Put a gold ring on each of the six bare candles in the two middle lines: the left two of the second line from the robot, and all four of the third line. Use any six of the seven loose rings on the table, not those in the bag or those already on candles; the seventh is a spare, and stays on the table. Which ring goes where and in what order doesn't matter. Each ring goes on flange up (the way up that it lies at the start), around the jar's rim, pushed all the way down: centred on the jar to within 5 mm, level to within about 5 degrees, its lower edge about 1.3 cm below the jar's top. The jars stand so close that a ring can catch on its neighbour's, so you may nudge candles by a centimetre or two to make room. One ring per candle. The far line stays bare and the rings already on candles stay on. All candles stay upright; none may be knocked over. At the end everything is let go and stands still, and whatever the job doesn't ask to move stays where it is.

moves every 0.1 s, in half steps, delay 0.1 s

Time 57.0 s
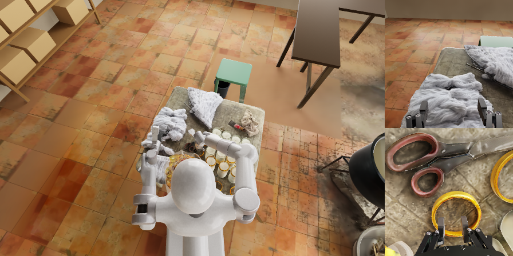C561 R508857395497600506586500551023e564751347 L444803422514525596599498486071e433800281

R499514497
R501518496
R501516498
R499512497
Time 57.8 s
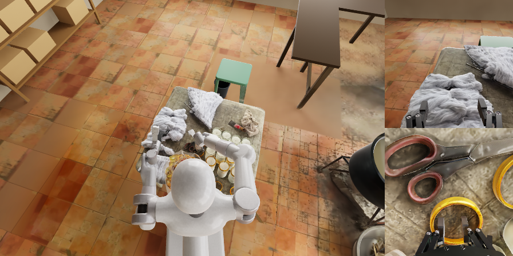C561 R508860395498600506586499551023e562753346 L444803422514525596599498486071e433800281

R501504498
R501504496
R501502498500500500532
R501500498500500500532
R500500500500502500522
R500500500500502500510
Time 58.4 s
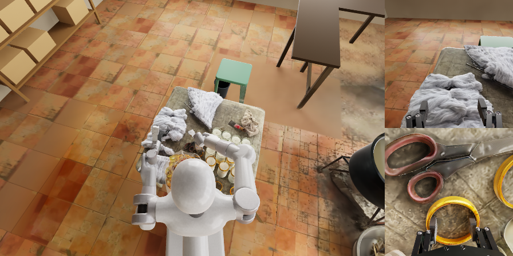C561 R508861395498600506586499551045e562753346 L444803422514525596599498486071e433800281

R500500500500500500510
R500500500500500500510
R500500500500500500510
R500500500500500500510
R500500500500500500510
R500500500500500500510
R501486503500500500510
R501474504500500500510
R499448510502498501510
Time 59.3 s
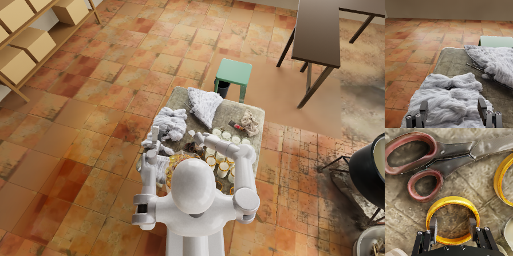C561 R508860394498600505586499551045e563752346 L444803422514525596599498486071e433800281

R498432512504498501510
R496408518507494504510
R498394518506492506510
R503382518508492507509
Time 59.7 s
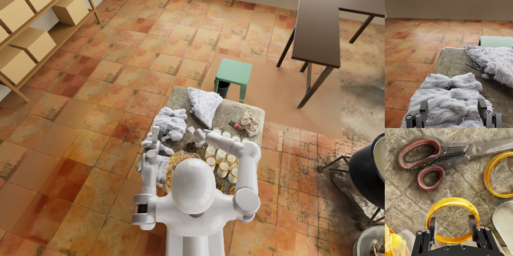C561 R508846395496600507585500553046e568745347 L444803422514525596599498486071e433800281

R506380515510490508509
R517384506509490505509
R528388499507492504509
R545398485506494502509
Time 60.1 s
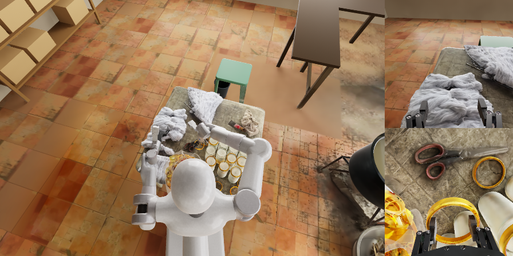C561 R509824396491599511581501559046e579733347 L444803422514525596599498486071e433800281

R558406477504496501509
R562428472501498498509e557430468
R557448473499500496509e541432471
R542464480499500496509
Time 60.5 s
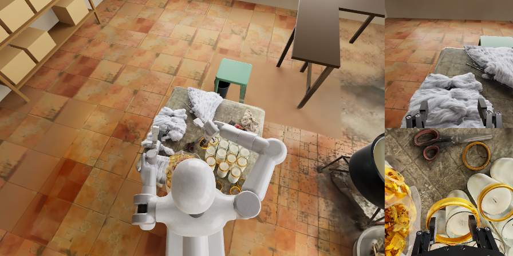C561 R520809390490599510579501561046e590722341 L444803422514525596599498486071e433800281

R538480481499502496509
R537494478497504495509
R530498480497502495509e504460489
R518506489497502495509e490460497
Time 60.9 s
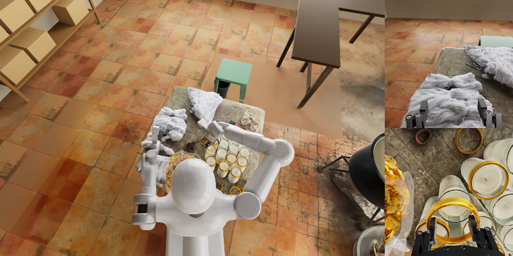C561 R527806385493599508580500559046e594716338 L444803422514525596599498486071e433800281

R513508498499502496509
R506512496499502497509
R506514496499502497509
R506512496499500497509e487480502
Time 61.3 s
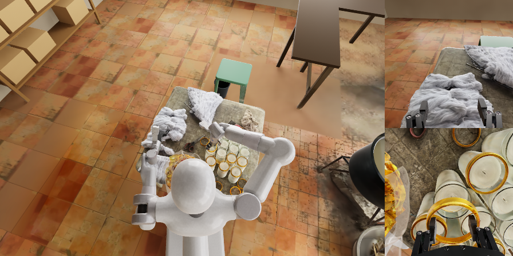C561 R530808384496600507581499558046e593712338 L444803422514525596599498486071e433800281

R503512497498500499509e484476503
R503506503501500498509
R501510503501500498509
R501508503501500498509
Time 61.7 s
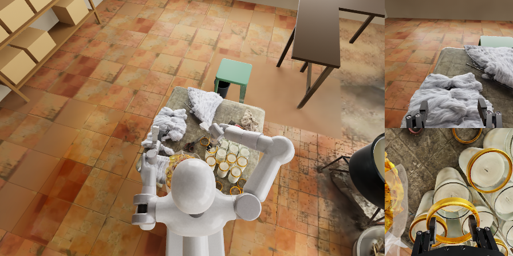C561 R530811383497600506581499558046e591710338 L444803422514525596599498486071e433800281

R502506501500500500509
R500502500500500500509e493488502
R500500500500500500509e491488501
R499496502501500498509
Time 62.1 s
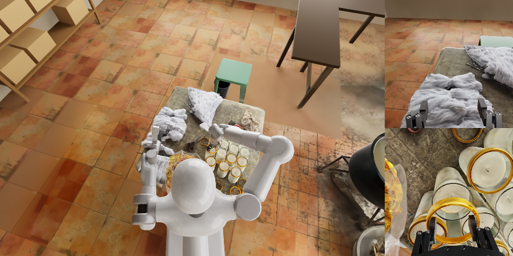C561 R530812383497600506582499558046e591710339 L444803422514525596599498486071e433800281

R499496502500500500509
R499498502500500500509
R499500502500500500509
R502500501500500500509
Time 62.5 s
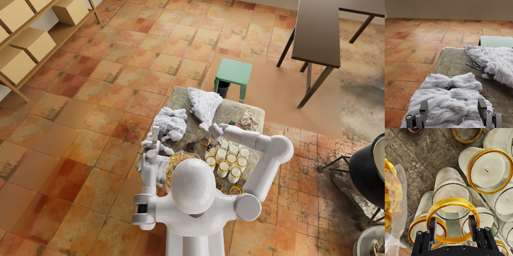C561 R530812383497600506581499558046e590709339 L444803422514525596599498486071e433800281

R500500500500500500509
R500500500500500500509
R500500500500500500509
R500500500500500500509
R499506502500500500509
R499512504502500501509
R499514504502500501509
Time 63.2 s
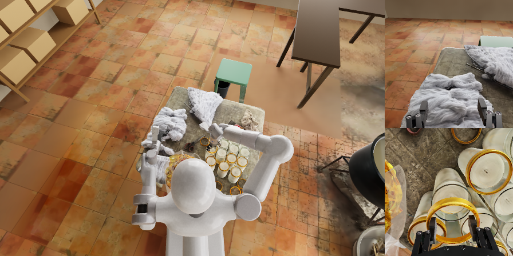C561 R530812384497600506581499558046e590709339 L444803422514525596599498486071e433800281

R499516502499500502509
R499516502499500502509
R499516502500500500509
R499516502500500500509
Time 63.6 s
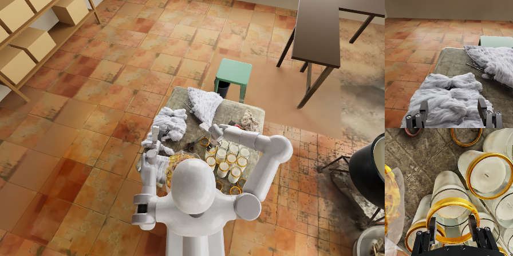C561 R530815384497600507581499558046e590711339 L444803422514525596599498486071e433800281

R497516501502500501509
R498516499501500503509
R501516498500500500509
R501516498498500499509e494506504
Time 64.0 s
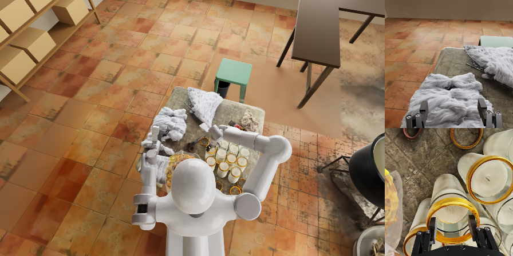C561 R530818385496600508581499558046e590712340 L444803422514525596599498486071e433800281

R500512500500500500509
R500510500500500500509
R501510498500500500509
R501510498498500499509
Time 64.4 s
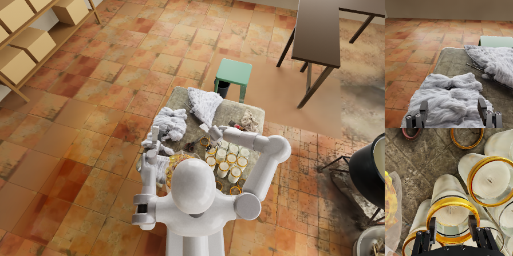C561 R530819385496600508581499558046e589713340 L444803422514525596599498486071e433800281

R501508498498500499509
R501508498500500500509
R501508498500500500509
R501510496500500500509
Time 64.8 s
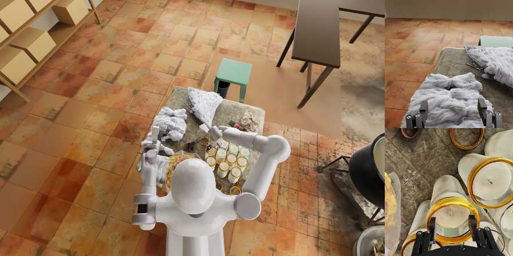C561 R530821385496600508582499558046e589714341 L444803422514525596599498486071e433800281

R501510496498500499509
R501512496498500499509
R500500500500500500509
R500500500500500500509
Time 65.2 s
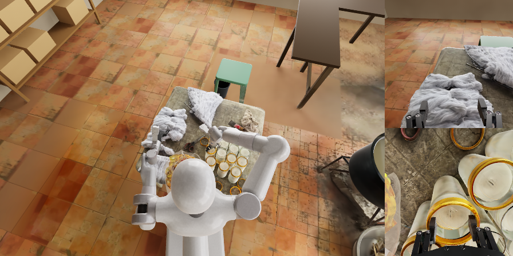C561 R530821385496600508582499558046e589714341 L444803422514525596599498486071e433800281

R500500500500500500509
R500500500500500500509
R500504500500500500509
R500506500500500500509
R500504500500500500509
R500502500500500500509
R500502500500500500509
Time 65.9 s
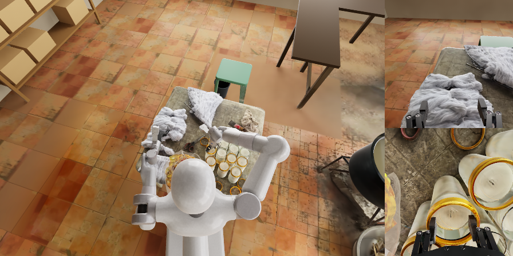C561 R530822385496600508582499558046e589714341 L444803422514525596599498486071e433800281

R500502500500500500509
R500502500500500500509
R500502500500500500509
R500500500500500500509
R500500500500500500509
R500500500500500500509
R500496500500500500509
R500490500500500500509
R501488498500500500509
R503488497500500500509
R503494497500500500509
R503496497500500500509
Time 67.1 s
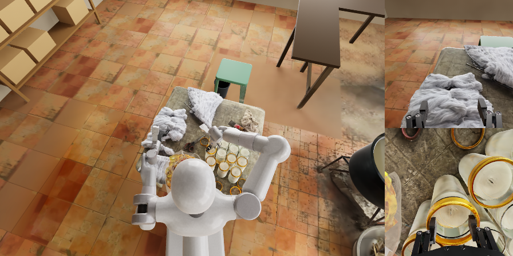C561 R530820385496600508582499558046e589714341 L444803422514525596599498486071e433800281

R501500496500500500509
R501502498500500500509
R501504498500500500509
R501506498500500500509
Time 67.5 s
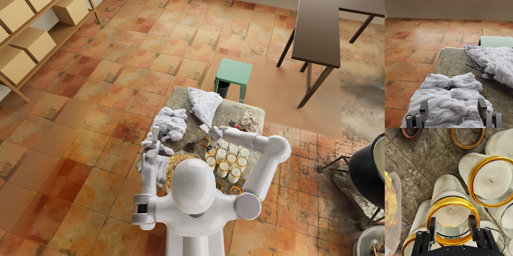C561 R530820385496600508582499558046e589714340 L444803422514525596599498486071e433800281

R501508498500500500509
R501508498498500499509
R501508498498500499509
R501508498500500500509
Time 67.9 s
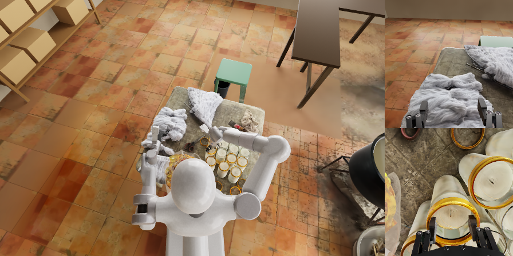C561 R530822385496600508582499558046e589714341 L444803422514525596599498486071e433800281

R501508496500500500509
R501508496500500500509
R501506496500500500509
R501508496498500499509
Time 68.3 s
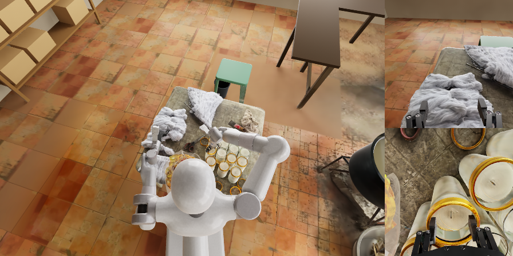C561 R530823385495600509582499558046e589715341 L444803422514525596599498486071e433800281

R500500500500500500509
R500500500500500500509
R501500498500500500509
R501500498500500500509
R501500498500500500486
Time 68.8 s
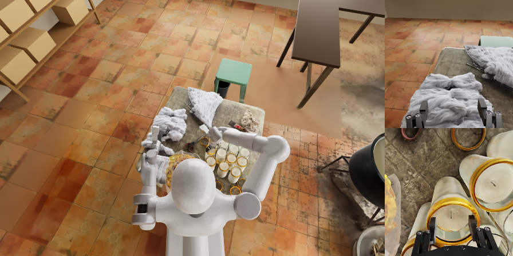C561 R529823385495600508582499557046e589715341 L444803422514525596599498486071e433800281

R501500498500500500486
R503500499500500500489
hold
hold
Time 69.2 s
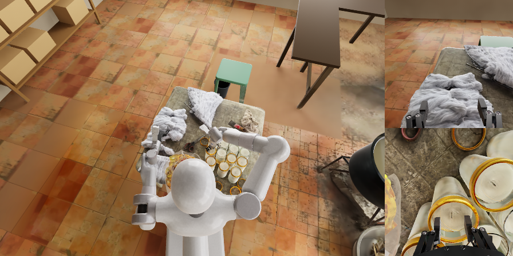C561 R529823385495600509582499557033e589715341 L444803422514525596599498486071e433800281

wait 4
R499488502
R501476504
R500460500
R500452494501498503500
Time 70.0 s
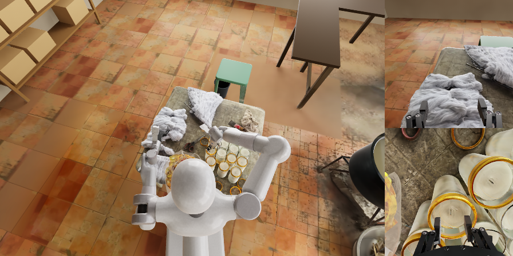C561 R530820385495600508582499557033e590713340 L444803422514525596599498486071e433800281

R499454472503492503500
R500460454503490505500
R500474437501488504500
R503486434499488502500
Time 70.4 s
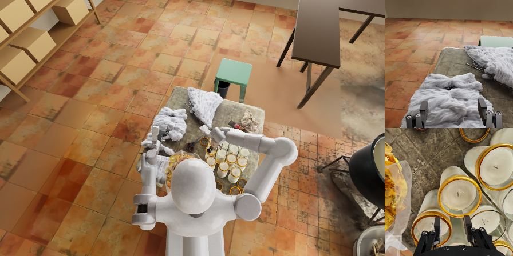C561 R530812377493599508578501562033e595709336 L444803422514525596599498486071e433800281

R502494435499488502500
R502500437499490502500
R502506431497490501500
R502510429496490501500
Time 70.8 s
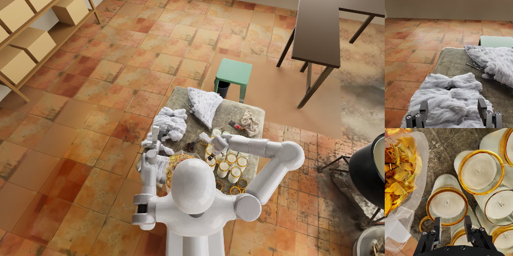C561 R530812364491599507573502568033e600708331 L444803422514525596599498486071e433800281

R505516432496492501500
R507520433496492499500
R507524433496492499500
R509532435496492499500e522534490
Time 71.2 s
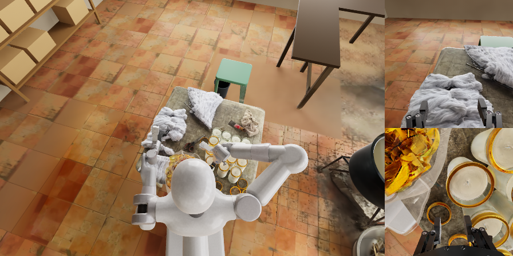C561 R531815350491600504569503573033e604710328 L444803422514525596599498486071e433800281

R514542437496494499500e525546489
R513544435494496500500
R517550442
R520556452499498497500
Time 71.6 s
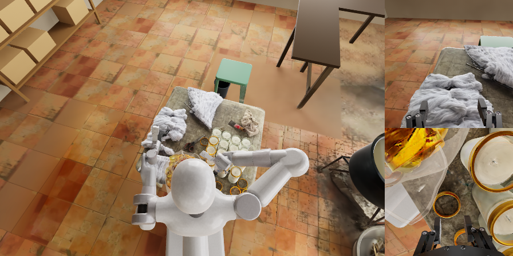C561 R534823339492600502565504576033e608717327 L444803422514525596599498486071e433800281

R521556454e519556487
R519554462498498499500e520562483
R514552469
R511546474498500499500
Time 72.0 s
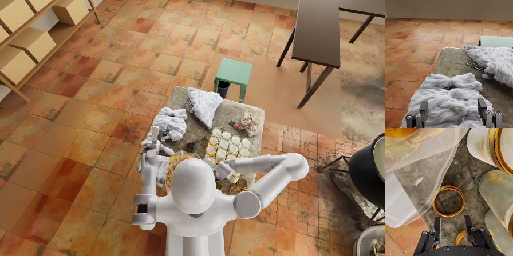C561 R538833333493600503564502577033e611725325 L444803422514525596599498486071e433800281

R507530485
R506524489e508534490
R506524496e509536486
R505526491
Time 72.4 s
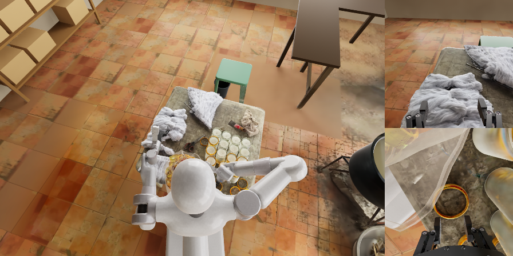C561 R539839330494600503563501577033e611730324 L444803422514525596599498486071e433800281

R504520493
R501516496500500500500
R501516496
R501516496e502524492
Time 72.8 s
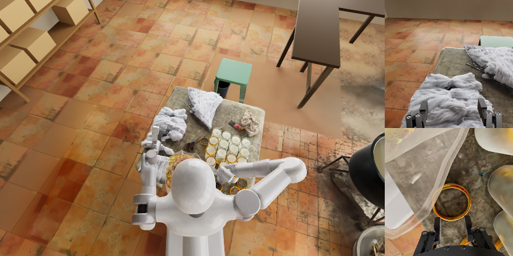C561 R540843329494600503564501577033e612734323 L444803422514525596599498486071e433800281

R501518496501502498500e505524491
R502512494
R499506496
hold
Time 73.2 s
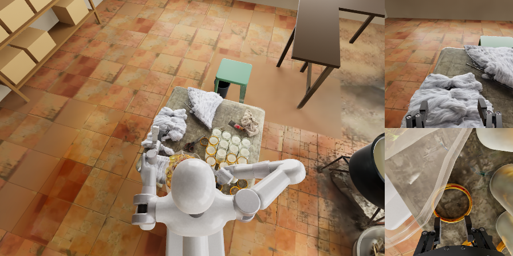C561 R541845329495600504564501577033e612737322 L444803422514525596599498486071e433800281

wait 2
R499514502
R499526502
R501536498
R501538496502500501500
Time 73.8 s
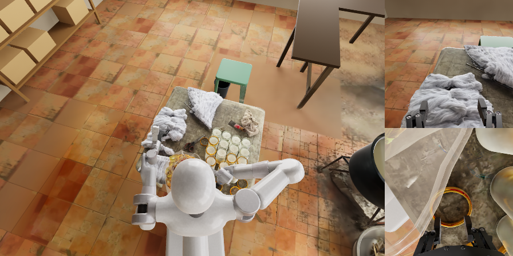C561 R541848329495600504564500576033e611739323 L444803422514525596599498486071e433800281

R501530496e499522496
R502524492
R501520496
R501518498
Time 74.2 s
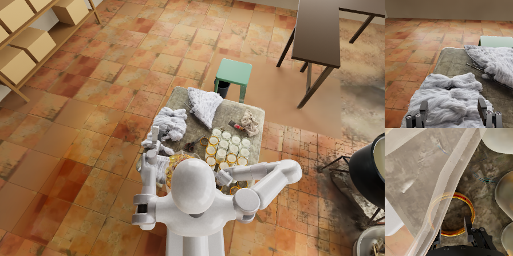C561 R541854329494600505564499577033e611742323 L444803422514525596599498486071e433800281

R499516497
R501516496
R501516496
R501512498
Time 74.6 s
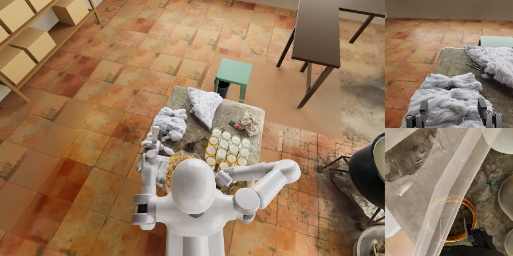C561 R541857329494600505564500576033e610744324 L444803422514525596599498486071e433800281

R499508497
R499506497
R501504498
Re504506493
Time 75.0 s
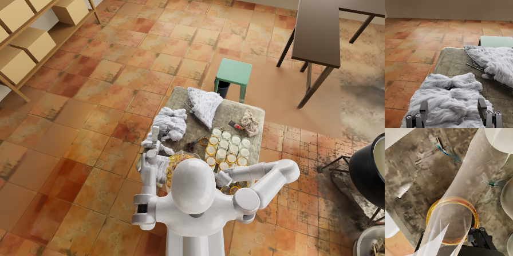C561 R541858329494600505564500576033e609745324 L444803422514525596599498486071e433800281

hold
hold
hold
R499500502500500500523
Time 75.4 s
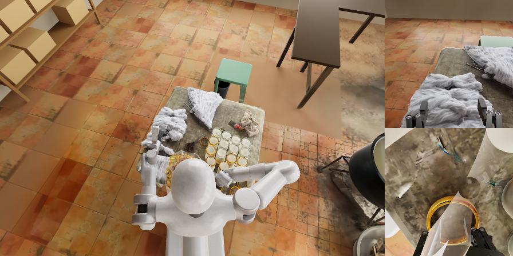C561 R541858329494600505564500577033e610745323 L444803422514525596599498486071e433800281

R499500502499500502523
R499500502499500502515
R502500501500500500510
R502500501500500500510
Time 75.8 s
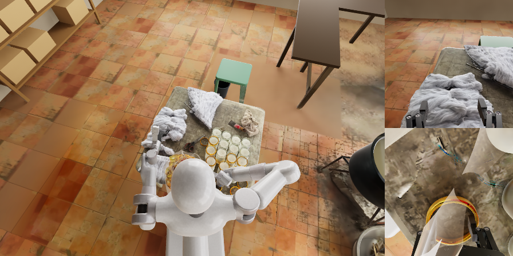C561 R541858329494600505564501577045e610745323 L444803422514525596599498486071e433800281

R500500500500500500510
R500500500500500500510
R500500500500500500510
R500500500500500500510
R500500500500500500510
R500488500500500500510
R499474502500500500510
R494452504500500500510
R491436508499500502510
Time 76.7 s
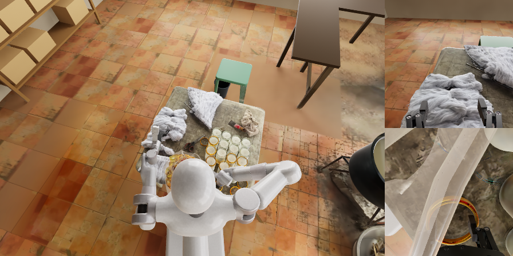C561 R541855329494600504564501576045e611743322 L444803422514525596599498486071e433800281

R482416515499500504510
R480404523499502504510
R478396535500502506510
R481396540500502506510e515460486
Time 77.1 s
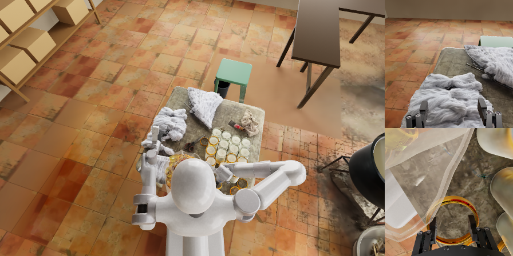C561 R538839330492600500565505576045e613737321 L444803422514525596599498486071e433800281

R485396552503504505510e513460487
R489400560504506506510
R497408573507508504510
R507416582510512503510
